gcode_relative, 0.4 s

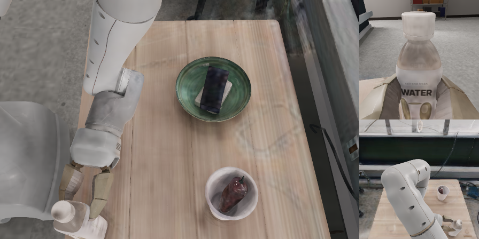R 324 -257 133, -24 -96 -16, -97 25 0, 59. Camera 505 -377 731, 4 45 -89, 100 -7 0

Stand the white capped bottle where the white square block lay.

G91 G1 X-1.7 Y-2.5 Z3.4 A-0.8 B0.1 C-0.3 S36.4
